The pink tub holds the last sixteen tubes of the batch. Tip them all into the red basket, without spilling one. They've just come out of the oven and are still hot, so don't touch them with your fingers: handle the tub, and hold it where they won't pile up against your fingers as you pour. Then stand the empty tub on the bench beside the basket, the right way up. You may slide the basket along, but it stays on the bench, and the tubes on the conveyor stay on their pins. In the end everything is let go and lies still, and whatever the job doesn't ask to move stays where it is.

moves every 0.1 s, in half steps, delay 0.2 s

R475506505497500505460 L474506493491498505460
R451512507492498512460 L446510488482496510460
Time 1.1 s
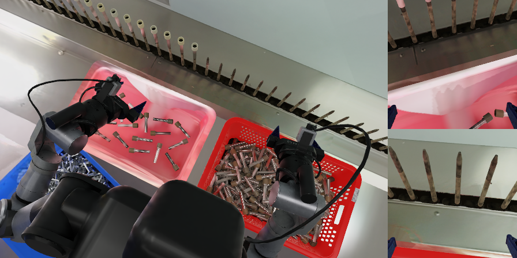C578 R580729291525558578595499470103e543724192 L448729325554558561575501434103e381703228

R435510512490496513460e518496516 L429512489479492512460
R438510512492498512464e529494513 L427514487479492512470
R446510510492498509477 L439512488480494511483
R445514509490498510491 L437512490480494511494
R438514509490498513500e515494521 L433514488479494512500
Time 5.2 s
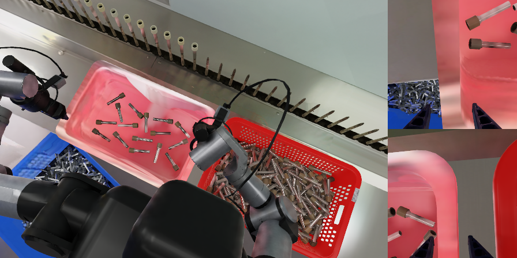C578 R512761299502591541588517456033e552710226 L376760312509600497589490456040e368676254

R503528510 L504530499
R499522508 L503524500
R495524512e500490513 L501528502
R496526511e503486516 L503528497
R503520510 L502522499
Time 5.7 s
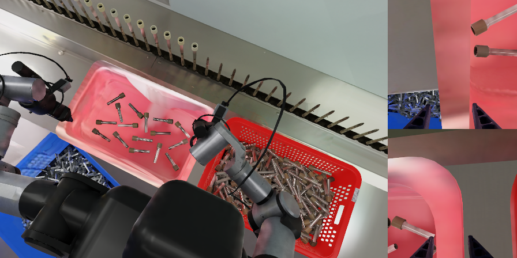C578 R512770303503591541588517456033e553708228 L376770312509600497589490456040e370681255

R504516507 L501518502
R499512506 L503514500
R497510505 L503512500
R498510504e505488512 L502512499
R498508504e509486514 L502512499
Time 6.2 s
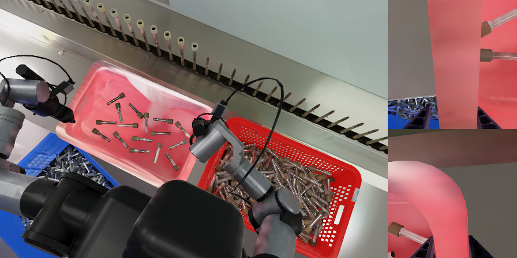C578 R512774305503591541588517456033e553707230 L376774312509600497589490456040e371683255

R504508505 L503510500
R503510503 L503508500
R501506502499500498466 L501506502500500500460
R497502500500500500466 L500504500500500500460
R500500500500500500478 L497502500500500500475
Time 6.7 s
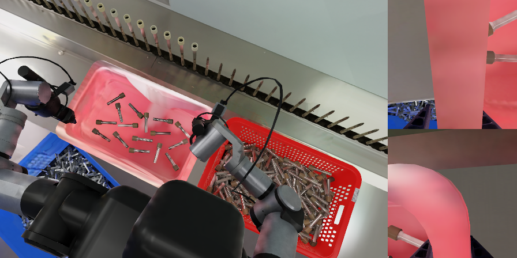C578 R511776306503591541588517456028e554705232 L377777312509599497589490456033e371684256

R500498500500500500478 L496502498500500500475
R500498500500500500478 L496502498500500500475
L496502498
L496502498
L497502500
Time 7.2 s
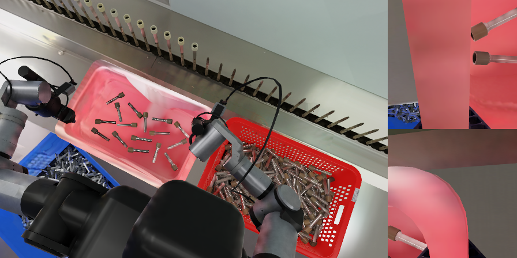C578 R511776306503591541588517456023e553705232 L377777312510599497589489455025e371684256

L497502500
L496502498
L496502498
L497502500
L497502500
L496502498
L496502498
L497502500
L497502500
L496502498
L496502498
R501474502 L497476500
R501448502 L497448500
R498414501 L495414507
R499398496503502500490 L495396507503504503490
R499392493506504501490 L496390511505506503490
R499394493508504501490 L499392514508506504490
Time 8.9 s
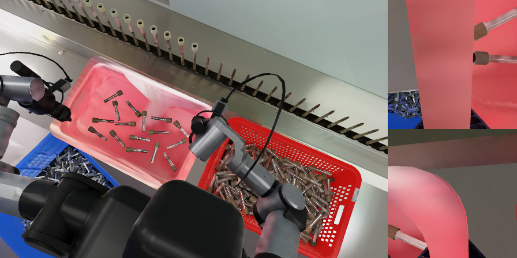C578 R511764304503592539588516455023e556702234 L377765311511599496589489456025e369679254

R503396495514506501490e531456521 L502394519511506504490
R507396496516506500490e535448523 L505394522513506503490
R514400504519504498490 L513396528517508502490
R518406506521506501490 L518400532520508502490
R512444505514504501490 L511440522513504503490e496472498
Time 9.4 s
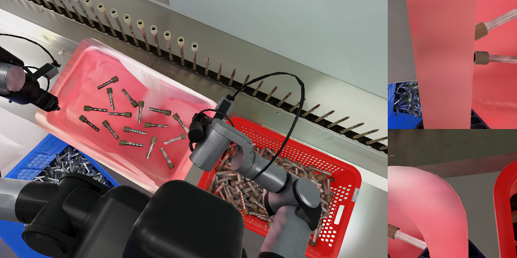C578 R512739301505588547585520452023e562693238 L379737316510599504587494450025e365667251

R502480506e512480505 L501480507e497480500
R498496501e508484506 L493500498
R501494504 L496498501
R501494504 L496498501
R501496504 L496498501
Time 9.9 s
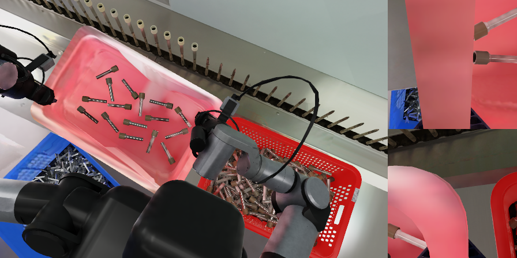C578 R514730302506585553584524452023e565689239 L381728319510599511585497448025e364663250

R501496504 L496498501
R501496504
R500498503
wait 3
R511476504507502499490 L510470512508502501490
R522452508516504500490 L522440526516506500490
R534440513524506501490 L537420539526508500490
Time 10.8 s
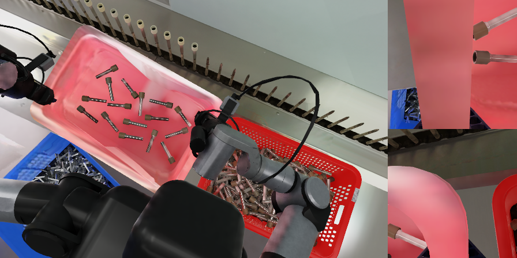C578 R514729302506584554584525452023e566688239 L381726319509599512585498448025e364663250

R541442513527508501490e551458484 L544414541528506500490e499476498
R540456508524508501490e554456481 L543424537527506501490e499474498
R539468507520506499490 L541438528521506501490
R535478505518504500490 L537446524520506502490
R538480505518504500490 L542444523520506502490
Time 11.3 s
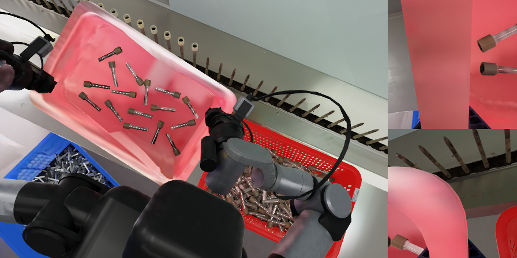C578 R522715306508570570581536455023e575681235 L390708328509594532583511445025e364659250

R541480505518506503490e539486463 L545444520521506501490
R539484504518506503490e538484461 L545444520521506501490
R542488501517506502490 L548446518520506502490e502478506
R544490500517506502490 L552446517521506503490e502472509
R544492500515506503490 L550450513520506502490
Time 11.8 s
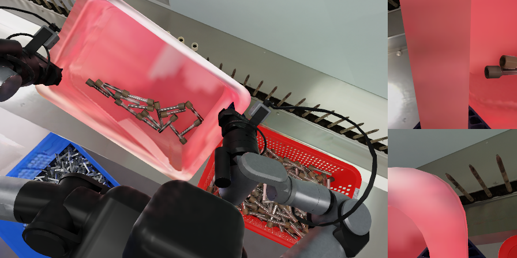C578 R531708308509556582579546459023e584679226 L400694333508588548580523445025e364657252

R544492497514506504490 L553452514518508503490
R549492496514506504490 L558452514518508503490
R547492498515506503490 L557452513517508502490
R549492496515506503490e517512442 L557456513517508502490
R552492494513508503490 L561458512516508500490
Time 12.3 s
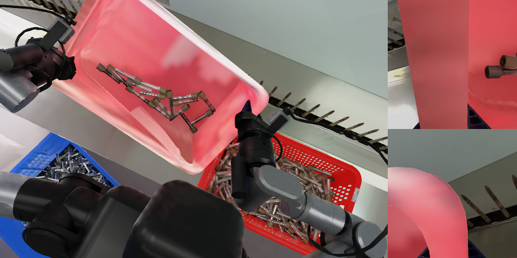C578 R543705309512543589576554463023e591680213 L413682337508579561576534445026e366650257

R551494492511508504490 L561460512516508500490
R552494491511508504490 L561460512516508500490
R555496488510508502490 L566462511513508500490
R552494488511508501490 L564464512513508500490
R554494487510510500490e502502449 L564468512512510498490
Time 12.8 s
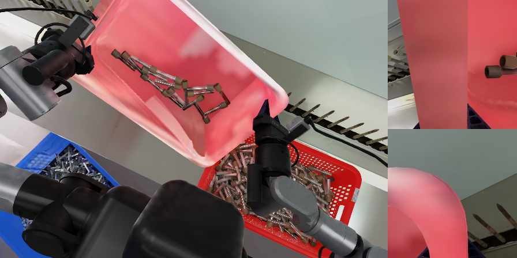C578 R556701308517532593573560467023e595680199 L429672340510571570572543446026e370643263

R556496483508510501490 L566472511512510498490
R556496483508510501490 L566474508512510498490
R553498480508510501490 L566478508509510498490
R556500477508510501490 L569480508509510498490
R556498477507510499490 L568480507509510498490
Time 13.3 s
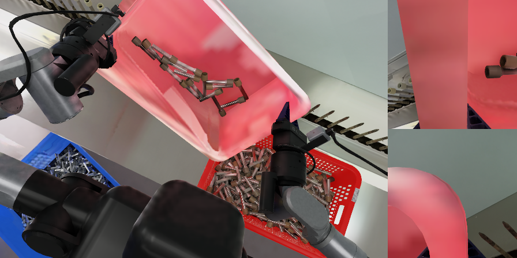C578 R569698304524522595570564467023e597678186 L445665343516563576568549445026e376633270

R555498473507510499490 L566484505507510496490
R554500468507512499490e492500449 L571486504509512495490
R553502467507512499490e489504452 L567488502507510496490
R552504463507512499490 L567488500507512496490
R552502460507512499490 L570492497509512495490
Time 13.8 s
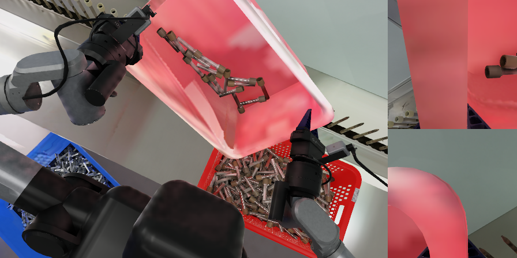C578 R584696298534513593568565467023e596676175 L463660345525555580563553444026e385625276

R551502458507512499490 L567494497509512495490
R550506454509514498490 L567496494507514496490
R549506449507514496490e477508449 L569496490506514495490
R548506448507514496490 L568498488506512495490
R548506445509514495490 L567498487508514494490
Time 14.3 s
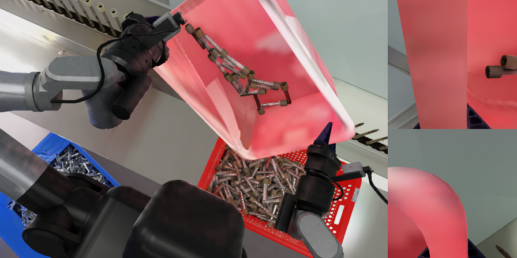C578 R597694287544503590566566465023e593674163 L481658345536547581558557442026e394619280

R544508440509516495490 L567498484511514494490
R541510443507516496490 L564500484509514492490
R539510440510516497490 L564500481509516492490
R536508434512516495490 L565500478509516492490
R535510435511516494490 L561500476509514492490
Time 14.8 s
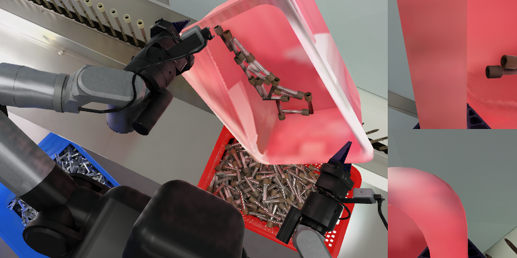C578 R608694273555492583565566463023e586676151 L499658342548537580554559440026e403616284

R529510435512516493490e453528461 L557500474511516491490
R525510430514518491490e447534463 L555500473512518490490
R522512433512518493490 L551502474512516490490
R514514432514518491490 L546502470514516489490
R507516427517520489490 L540500467517518486490
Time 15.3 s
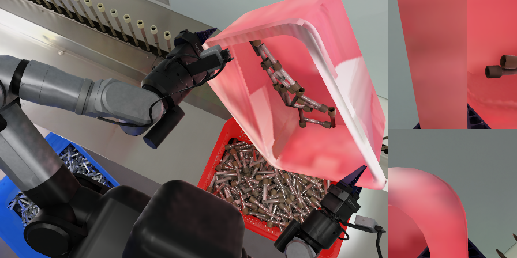C578 R616694257565477572565566462023e575683142 L515657336562523575550562440025e411617289

R502516446512514493490 L527502476512514490490
R494516448514514491490 L519506476511514488490
R488512435520518486490 L520502471517516483490e511524517
R490516459512512493490 L509506482508510491490e509512511
R484516461511512491490 L502506483509510492490
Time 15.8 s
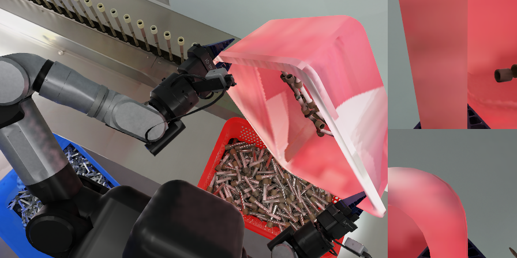C578 R617695240571459557567564462023e565690139 L524657329575502566548566442025e415623294

R474506443519516485490 L504498473517514483490
R471514439519518485490 L500506472516514482490
R471514449515514487490 L495508478511512485490
R475510461511512491490 L496508485510510490490
R479508468509510492490 L497506490506508492490
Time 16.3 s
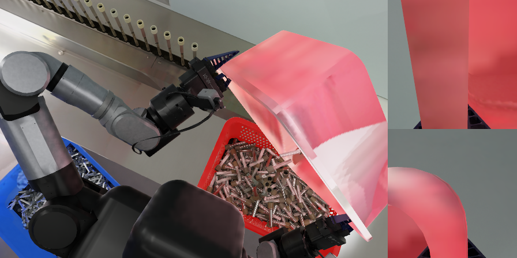C578 R612697226571442539570560461023e556700141 L526656321583483554550567445025e417630298

R481508474508506494490 L496504493505506493490
R485504479505504493490 L496502495503504495490
R486504483505504496490 L496502498502502496490
R487504487503504497490 L497502500502500496490
R488504489503504497490 L497502503502500496490
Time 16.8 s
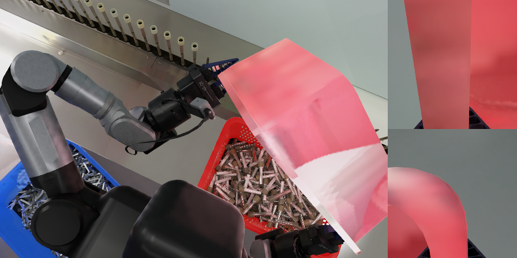C578 R608697219569434529572557460023e551704143 L526657317585473545550567446024e417636300

R490504490e472510500 L497500503
R491504492502502499490e470510498 L497500503502500499490
R491504489 L498500501
R492504491502502499490 L500502503502500499490
R491504492 L498500504
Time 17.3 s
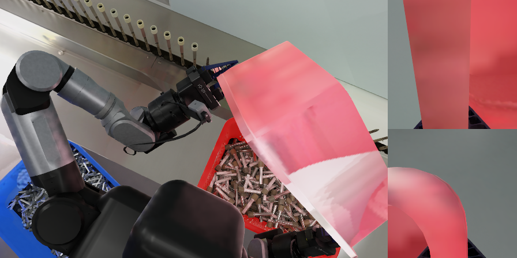C578 R606697216568431526572556460023e547706143 L526656315585469543551567446025e417637301

R493504498 L497500505
R494502499e484504500 L498500507
R496502498e484504500 L498500507
R496502498 L498500504
R496502498 L497500505
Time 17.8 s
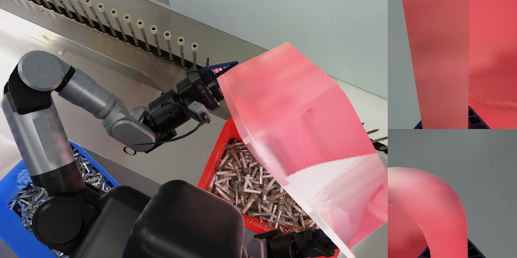C578 R606698215568431525572556459023e545706143 L526657315585468542551567446025e417638301

L498500504
L498498504
L498498504
hold
hold
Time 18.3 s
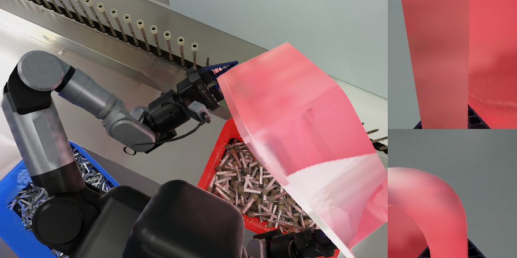C578 R605698215568431525572556459023e545706143 L526657315585469542551567446025e417637301

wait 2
R514502520497494505490 L500500513494494505490
R525502539492488512490 L501502523489490512490
R533496550487486516490 L502496527486486514490
R538494556484484518490 L501496530484484515490
R529492541487488513490 L502490519489488512490
R526492544486486514490 L499490521487488513490
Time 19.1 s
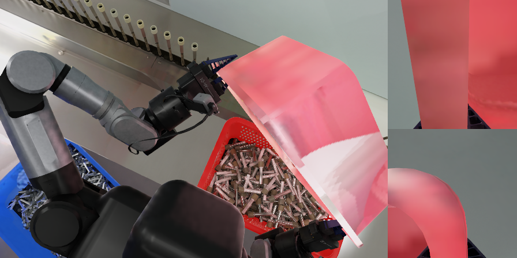C578 R610698225571440537570560461023e549703141 L525659321583482553550567445025e417633299

R528494557481484518490 L496494529483484517490
R520490540487488513490 L498488520489488509490
R514488543486488511490e539468494 L492486519489488509490
R514494561480482516490 L483494530481482515490
R510488546488486510490 L488486523489488509490
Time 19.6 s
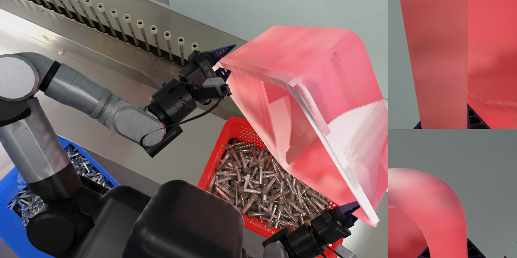C578 R616697237573457553567564461023e557696138 L524659327577501564548566442025e416624295

R501486546489488509490 L481484521489488506490
R498494564483484514490 L464496529483484511490
R498488554488484510490 L472488526489486509490
R490488554489486509490 L467486522489486506490
R482492564486484509490 L452492527486484509490
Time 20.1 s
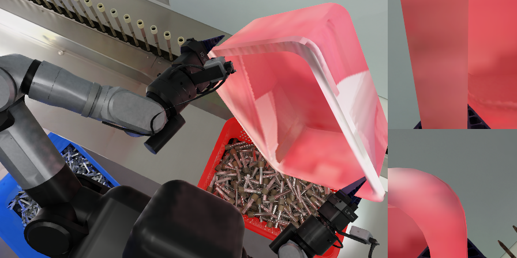C578 R617697252568475569564566461023e566688139 L517659334566520573548563439025e413617290

R479488566486482509490 L448490527488484507490
R475490564488484507490 L445494524488484507490
R468492565489484506490 L439494524489484506490
R467492564489484506490 L437494524489484506490
R463494562489484506490 L435496522489484506490
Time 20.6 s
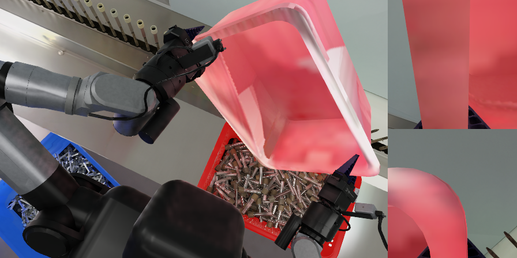C578 R611696268559490580564567462023e577684145 L504658339553534578552560439025e406615285

R459494560489484506490 L433496519491484505490
R457494558489486506490 L431498517491484505490
R455496555491486505490e529500548 L431498517491484505490
R452496555493486504490e524506548 L429500514491486505490
R452496552491486505490 L428502513493486504490
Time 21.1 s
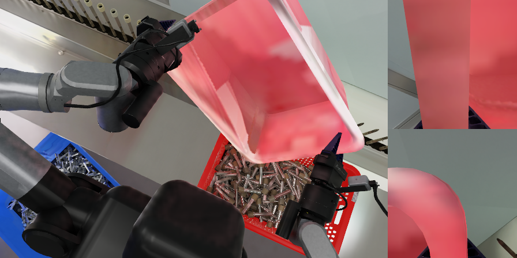C578 R601696283548502588565567463023e588680157 L487658343539546580557556440025e397617281

R451496548491486502490 L430506509491486502490
R450500543491488502490 L430506506491486502490
R451500541491488502490 L430508503493486504490
R450500536491488502490 L432508502493488504490
R447504533491488502490e503520544 L429512499493488504490
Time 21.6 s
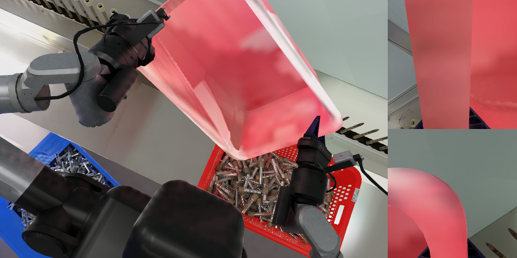C578 R587697295536512592567566465023e593681169 L468660345528554579562553442025e387623276

R447502533491490502490e500522547 L431512497491488502490
R449504529491490502490 L432512496491490502490
R448504525492490499490 L434514495493490501490
R448506522492490499490 L435518494493490501490
R448506519490490500490 L437520492491490502490
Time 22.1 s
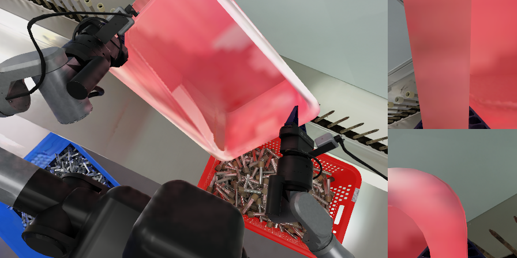C578 R573699303526521594569564466023e594684181 L450664343519562576567549444025e378631272

R450506518490492500490 L436522491490490500490
R449504516490492498490e488520549 L435522494492492499490
R449506513489492499490 L437526492492492499490
R449508511489492499490 L438528491489492499490
R449508511489492499490 L438528491489492499490
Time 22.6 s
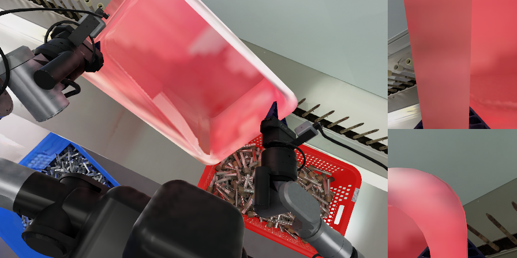C578 R559702307519530593572561466023e592688194 L433670340513569571571543445025e371641265

R451508509487492497490 L440532493489492499490
R452508508487494497490 L441536491489492499490
R454508507487494497490 L442536493489492499490
R454508504485494497490 L444540492486492499490
R456508503483494496490e470506558 L444544492483494498490
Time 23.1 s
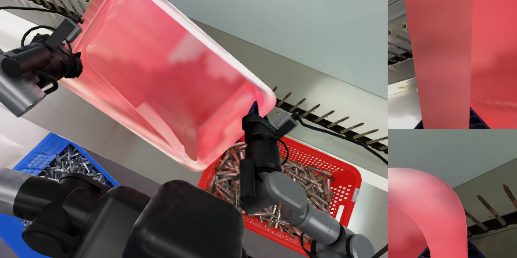C578 R546705308513541590575556463023e588690207 L417679337510577563575536445025e367651258

R456508503483494496490e469504557 L446544490483494498490
R458510503483494496490 L448548491483494498490
R460512502483494496490 L450550489482494497490
R460512499482496497490 L451552488482494497490
R463516499482496497490 L455554486480494498490
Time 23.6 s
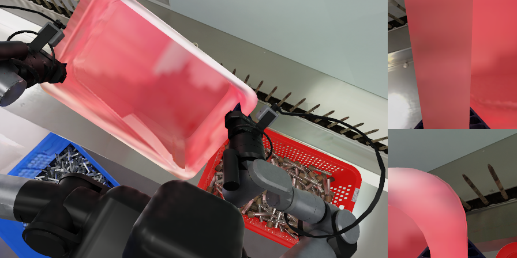C578 R534709307510555583578547459022e581690222 L403691334509586550579525443024e365656253

R465518498482494497490e481470544 L456556484480494498490
R466518497482494497490e486464543 L458556483480494498490
R469522497482496497490 L461556480482494500490
R471528496480496498490 L461558478482494500490e498488491
R471528493480496498490e484470531 L463558476480496501490e499486496
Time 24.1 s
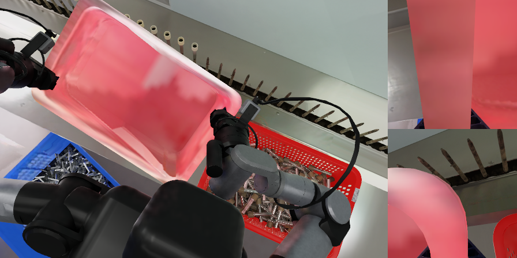C578 R524714305509569572581537455022e575685233 L392705329510593534582512444024e364657250

R475532495480496498490e490464529 L465558477480496501490
R477536498482494497490 L470560476483494501490
R478540495483496498490 L471560474483494501490
R481544495483496498490e490484516 L474562475483496501490
R483548498484494500490e493480514 L475564476484496503490
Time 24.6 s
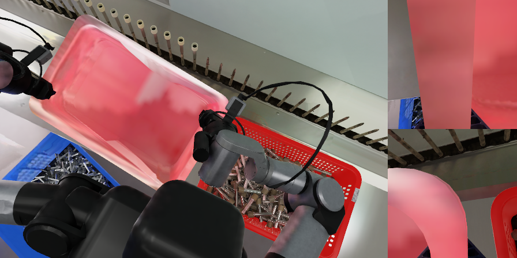C578 R517724303507581559583527452022e570681239 L384720322510598518584501446024e364657250

R486548501486496499490 L479564478486496501490
R488554502487496500490 L482566481487496503490
R491560505489496499490 L483570483488496502490
R492562506490496500490 L486570483490496503490
R495562509490496500490e490512500 L489570486491496502490
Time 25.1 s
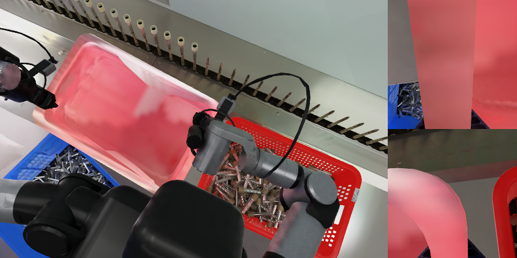C578 R513738302506588548586521453022e567682242 L379736316510599505587493450024e364658252

R496564511493496501490e489514499 L491570492494496502490
R496564511494496499490 L491570492494498502490
R499566511494496499490 L492570494495498504490
R499568511 L495570497497498503490
R500562510497498500490 L496564498
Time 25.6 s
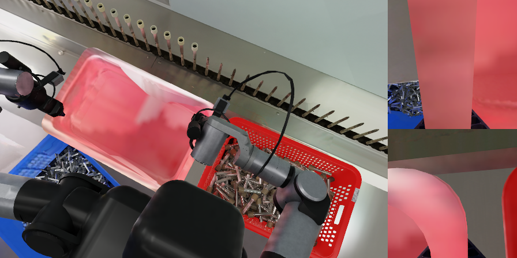C578 R511754304504591542588517455022e564687241 L377755313510599498588490454024e366662255

R499540506 L496540498
R501532504 L497532500500500503490
R501534504 L497534503
R501532502 L497534500
R501526504 L497526500
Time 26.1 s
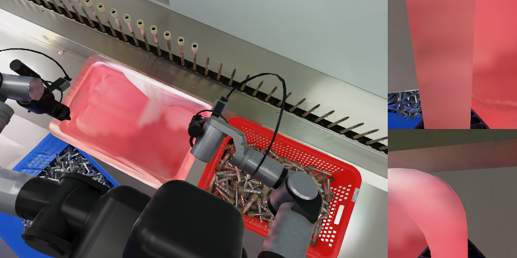C578 R511767305504591541588516456022e561691240 L377767312510599497589490456024e367669258

R501520504 L497522500
R500516503 L497518500
R500514503 L497514503
R500512503 L496512501
R500510503 L497510500
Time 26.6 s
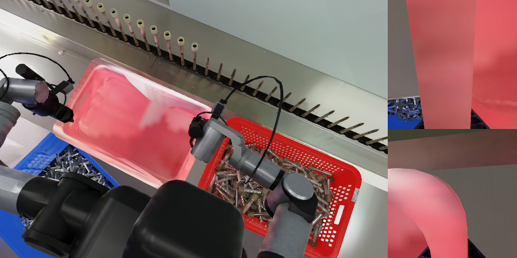C578 R511773306504591540588516456023e559693239 L377773312510599497589490456024e369674259

R500510503 L497510500
R500510503 L498510501
R501508502 L497510500
R501506502 L497506500
L497504503
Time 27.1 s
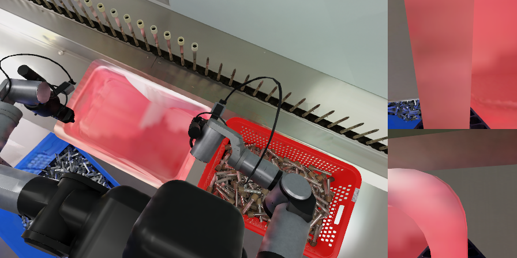C578 R511775306504591541588516456023e558694239 L377776312510599496589490456025e369675259

L497502503
L497502503
L497502503
L497500503
hold
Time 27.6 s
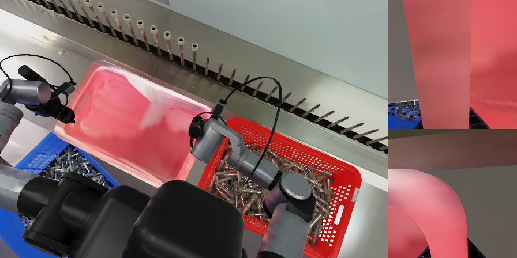C578 R511775306504591541588516456023e558694239 L377776312510599496589490456025e369676259

hold
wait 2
R499500498498498501514 L497500500500500500515
R499500498498498501512 L497500500500500500515
R503500500500500500509 L500500500499500498512
R504498502
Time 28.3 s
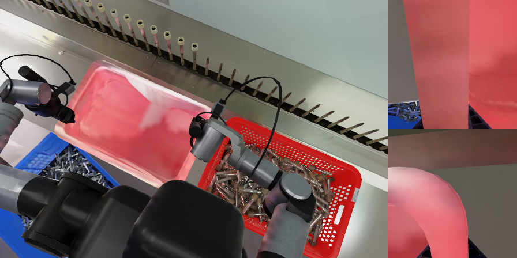C578 R511775306503592540588516456029e558694239 L377776312509600497589491455032e369676259

L506500498
L503500497
hold
R499466483 L497464500
R497430468 L494426502
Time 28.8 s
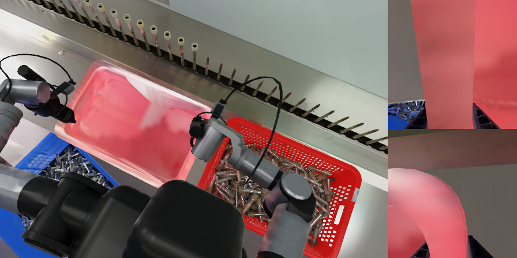C578 R511775306503591540588516456033e559694239 L376776312509600497589490455038e369674259

R492410465 L488402507
R491406464 L490400503
R492406468 L490402503
R494406477e512478505 L491404505
R497444490e504490502 L495444504
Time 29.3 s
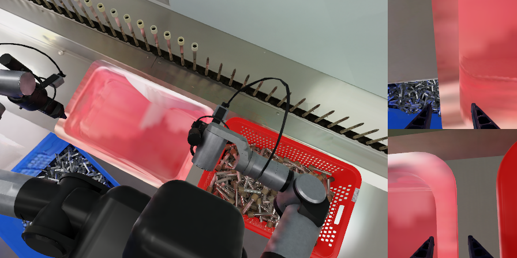C578 R511757297504592540588516455033e565689239 L375756312510599496589489456038e366663257

R496484498 L498482504
hold
hold
hold
hold
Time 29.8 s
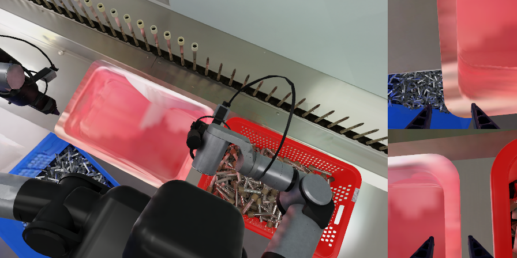C578 R511747296503591541588516456033e566686240 L374746313510599496589490455038e365658256

hold
hold
hold
hold
hold
